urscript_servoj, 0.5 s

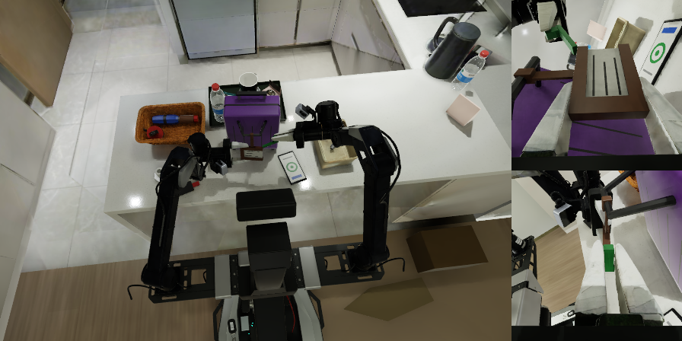R joints 11 123 -71 -16 66 -12, 416 -82 224, 14 96 -24, 88 -23 -41, 9. L joints -19 148 -69 -76 -76 72, 411 30 144, -6 -100 0, -41 2 -91, 58. Camera -141 27 1065, 46 -3 -89, -10 -100 -2
servoj([0.1992, 2.1481, -1.2455, -0.2739, 1.1452, -0.2035]) # right
rq_move(231) # right
servoj([-0.3237, 2.5866, -1.2120, -1.3249, -1.3187, 1.2523]) # left
rq_move(106) # left

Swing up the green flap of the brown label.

servoj([0.2050, 2.1481, -1.2408, -0.2861, 1.1434, -0.1971]) # right
rq_move(173) # right
rq_move(210) # left
